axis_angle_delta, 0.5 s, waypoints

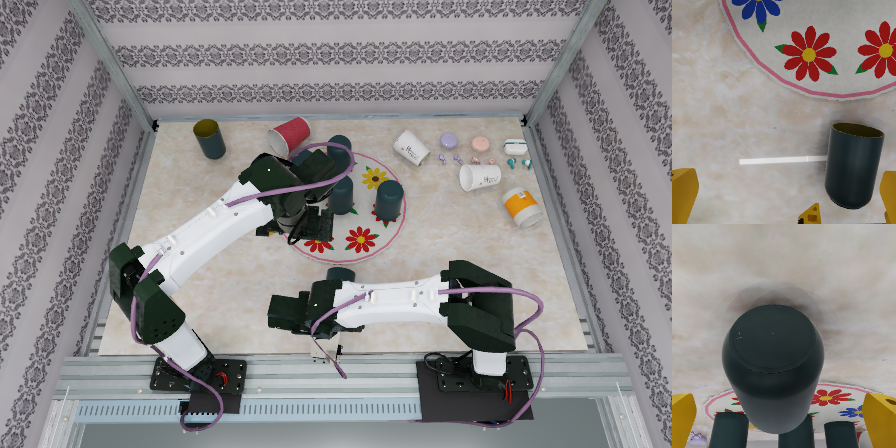R 129 16 80, 44 -6 -90, 13 99 0, 87. L 249 88 211, 26 1 -97, -7 -100 -3, 92. Camera -162 -1 955, 50 1 -87, 0 -100 -1

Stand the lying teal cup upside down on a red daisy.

right position: 3.3 -0.8 -5.8; rotation: 0.99 0.15 0.07 0.8; gripper: 8.7
left gripper: 9.3
